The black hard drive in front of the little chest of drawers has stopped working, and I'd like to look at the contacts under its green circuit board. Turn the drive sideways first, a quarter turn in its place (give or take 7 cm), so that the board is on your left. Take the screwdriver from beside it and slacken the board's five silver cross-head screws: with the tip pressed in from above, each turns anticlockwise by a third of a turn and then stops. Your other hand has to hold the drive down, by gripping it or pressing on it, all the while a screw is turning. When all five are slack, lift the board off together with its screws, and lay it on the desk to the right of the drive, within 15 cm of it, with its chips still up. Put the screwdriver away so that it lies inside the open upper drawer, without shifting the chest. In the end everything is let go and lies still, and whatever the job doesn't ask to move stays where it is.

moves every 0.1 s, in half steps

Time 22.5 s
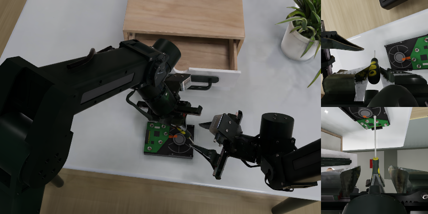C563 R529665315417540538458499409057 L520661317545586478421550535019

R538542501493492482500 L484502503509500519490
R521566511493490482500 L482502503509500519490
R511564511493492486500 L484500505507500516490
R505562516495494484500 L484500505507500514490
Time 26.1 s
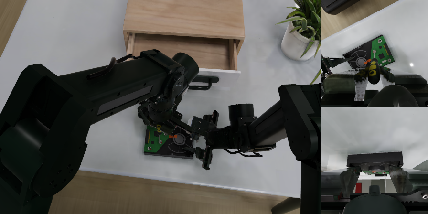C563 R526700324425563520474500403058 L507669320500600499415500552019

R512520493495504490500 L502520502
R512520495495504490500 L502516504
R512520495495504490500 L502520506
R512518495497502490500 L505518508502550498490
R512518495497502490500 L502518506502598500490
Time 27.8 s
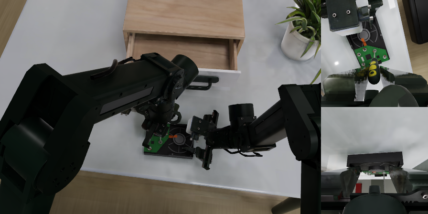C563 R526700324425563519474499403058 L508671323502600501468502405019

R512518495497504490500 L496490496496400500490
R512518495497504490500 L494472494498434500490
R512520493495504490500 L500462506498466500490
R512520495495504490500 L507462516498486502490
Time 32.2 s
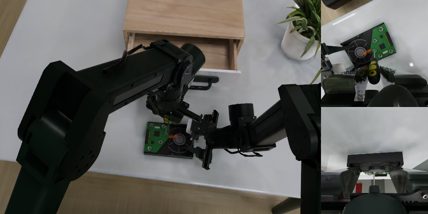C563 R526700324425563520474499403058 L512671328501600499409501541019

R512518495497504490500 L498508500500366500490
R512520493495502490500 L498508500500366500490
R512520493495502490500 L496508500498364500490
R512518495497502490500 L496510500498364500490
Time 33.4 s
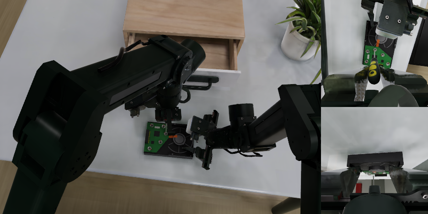C563 R526700324425563520474499403058 L512667331502600501506501400019

R512518495497502490500 L487468515
R512518495497502490500 L487482511
R512518495497502490500 L488490507
R512518495497502490500 L490494507
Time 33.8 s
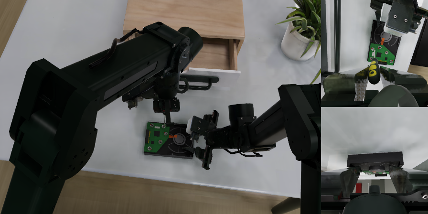C563 R526700324425563520474499403058 L511663334502600502507501400019

R512518495497502490500 L490494507
R512518495497502490500 L488494507
R512518495497502490500 L490498501498548504490
R512518495497502490500 L494502496498596506490
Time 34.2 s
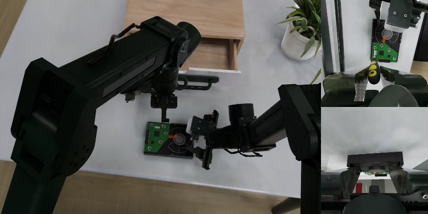C563 R526700324425563520474499403058 L510662336502600501490501401019

R512518495497502490500 L496502494500624506490
R512520495497502490500 L494502496500630504490
R512518495497502490500 L496502496502632504490
R512518495497502490500 L496500496502634504490
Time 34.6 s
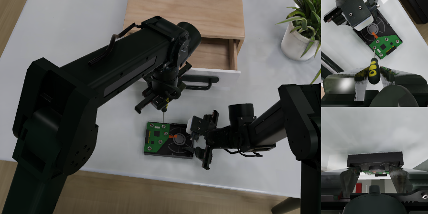C563 R526700324425563520474499403058 L510662335502600500421502438019

R512518495497502490500 L496500498502634504490
R512518495497502490500 L496500500502634504490
R512518495497502490500 L496500500502634504490
R512518495497502490500 L496502500502634504490
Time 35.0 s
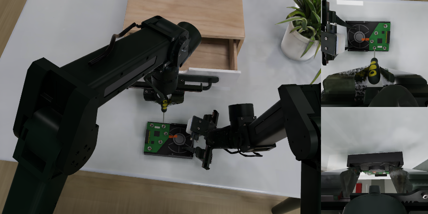C563 R526700324425563520474499403058 L510662334502600499402502517019

R512518495497502490500 L498500500502586504490
R512518495497502490500 L498500500502538502490
R512518495497502490500 L498500500500510502490
R512518495497502490500
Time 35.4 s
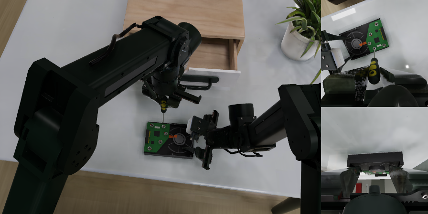C563 R526700324425563520474499403058 L510662333501600499410501543019

R512518495497502490500
R512518495497502490500
R512518495497502490500
R512518495497502490500
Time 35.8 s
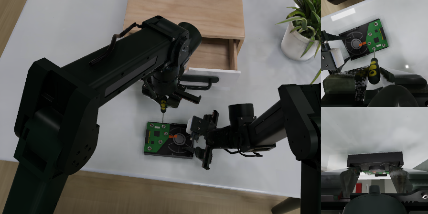C563 R526700324425563520474499403058 L509662334501600499410501543019

R512518495497502490500 L502522500502514500490
R512518493497502490500 L504542500502528500490
R512518495497502490500 L504542502500522500490
R512518495497502490500 L504528502500510500490
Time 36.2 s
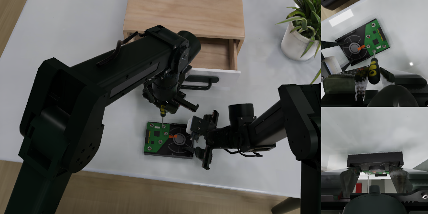C563 R526700324425563520474499403058 L509669333500600498415501553019

R512518495497502490500 L504518502
R512518495497502490500 L502520502
R512518495497502490500 L502520502
R512518495497502490500 L502516502
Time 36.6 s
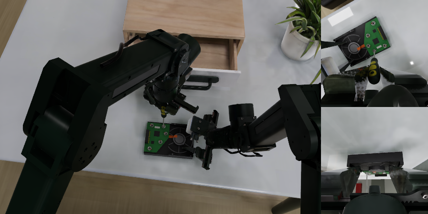C563 R526700324425563520474499403058 L510671334500600499415501553019

R512518495497502490500 L500512502500548500490
R512518495497502490500 L500510502502596500490
R512518495497502490500 L500508500500528500490
R512518495497502490500 L500508500500440498490
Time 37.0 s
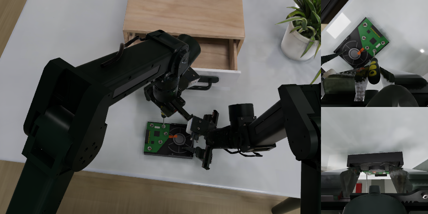C563 R526700324425563520474499403058 L510671333500600499429501571019

R512518495497502490500 L500508500498386498490
R512518495497502490500 L500508500498370498490
R512518495497502490500 L500508500498366498490
R512518495497502490500 L500508500498364498490
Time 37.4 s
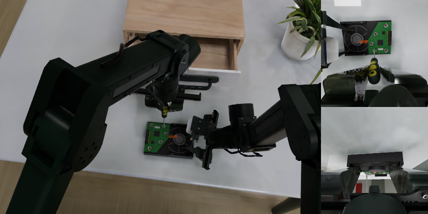C563 R526700324425563520474499403058 L511671334501600499400501501019

R512518495497502490500 L500508500498364498490
R512518495497502490500 L498508500498364498490
R512518495497502490500 L498508500498366498490
R512518495497502490500 L496508500498366500490
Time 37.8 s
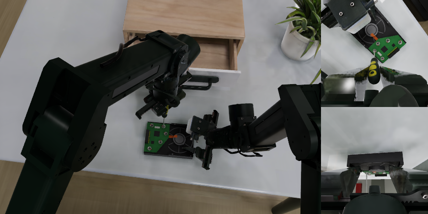C563 R526700324425563520474499403058 L511671335502600500432501427019

R512518495497502490500 L496508498498364500490
R512518495497502490500 L496508498498364500490
R512518495497502490500 L496490498498398500490
R512518493497502490500 L494472496498432500490
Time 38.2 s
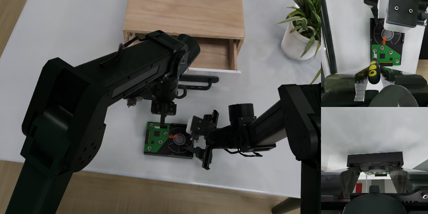C563 R526700324425563520474499403058 L510670336501600501497501400019

R512518495497502490500 L480460497498466502490
R512518495497502490500 L466456498498486502490
R512518495497502490500 L462468501
R512518495497502490500 L468484498
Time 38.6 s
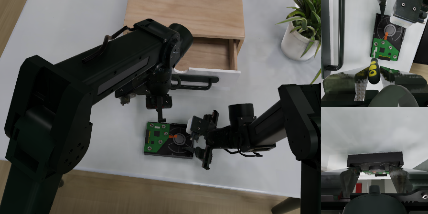C563 R526700324425563520474499403058 L505664337501600501507501400019

R512518495497502490500 L478494496
R512518495497502490500 L482492495
R512518495497502490500 L482490495
R512518495497502490500 L480492497
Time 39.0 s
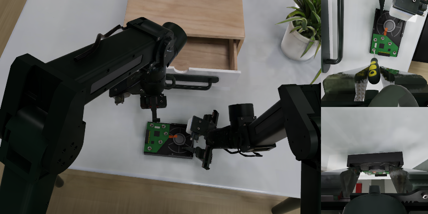C563 R526700324425563520474499403058 L502663336501600501507500400019

R512518495497502490500 L482494497
R512518495497502490500 L490494499500548502490
R512518495497502490500 L496496498502596502490
R512518493497502490500 L496496498502622502490
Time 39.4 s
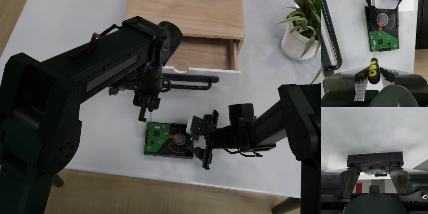C563 R526700324425563520474499403058 L501663336501600500471501404019

R512518495497502490500 L496496498502630502490
R512518495497502490500 L498496500502632502490
R512518495497502490500 L498496500502634502490
R512518495497502490500 L498496500502634502490
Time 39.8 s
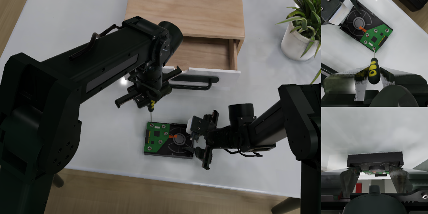C563 R526700324425563520474499403058 L501663335501600500410501457019

R512518493497502490500 L498496500502632502490
R512518495497502490500 L498496500502632502490
R512518495497502490500 L500496502502632502490
R512518495497502490500 L500496502500586502490
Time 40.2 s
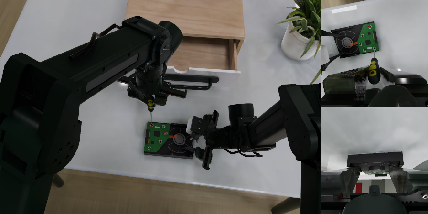C563 R526700324425563520474499403058 L501662334501600500406501533019

R512518495497502490500 L500498502500538500490
R512518495497502490500 L498500498500510500490
R512518495497502490500
R512518495497502490500
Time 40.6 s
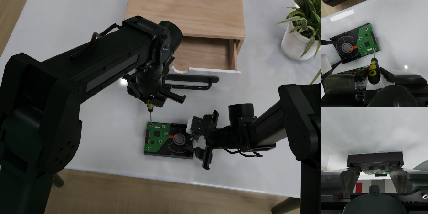C563 R526700324425563520474499403058 L501662334500600499410501543019

R512518493497502490500
R512518495497502490500
R512518495497502490500
R512518495497502490500
R512518495497502490500
R512518495497502490500
R512518495497502490500 L502522502500514500490
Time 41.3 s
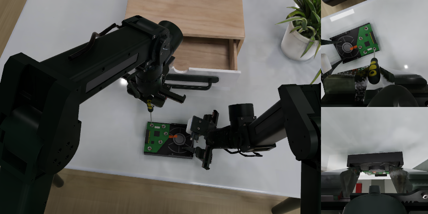C563 R526700324425563520474499403058 L501662334501600499410501544019

R512518495497502490500 L500542502500528502490
R512518495497502490500 L500544502500522502490
R512518493497502490500 L500532500500510500490
R512518495497502490500 L500524502
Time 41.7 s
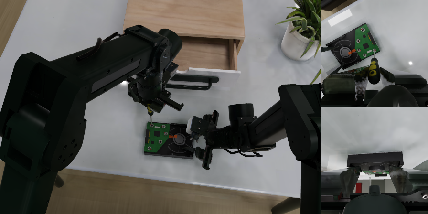C563 R526700324425563520474499403058 L501668334500600500415501553019

R512518495497502490500 L500524502
R512518495497502490500 L502524502
R512518495497502490500 L502520502
R512518495497502490500 L500514500498548502490
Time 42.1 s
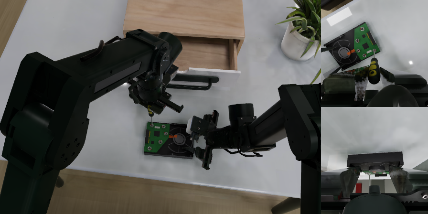C563 R526700324425563520474499403058 L501671334501600500418501557019

R512518495497502490500 L500510500500596502490
R512518495497502490500 L500510500500528500490
R512518495497502490500 L502508500498440500490
R512518495497502490500 L502508500498386498490
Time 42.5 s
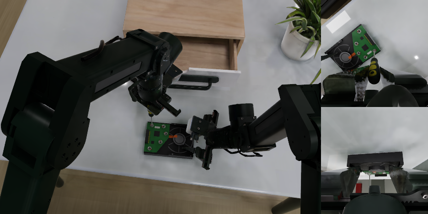C563 R526700324425563520474499403058 L501671334500600499419501558019

R512518495497502490500 L500510500498370498490
R512518493497502490500 L500510500498366498490
R512518495497502490500 L500508500498366498490
R512518495497502490500 L500508500498366498490
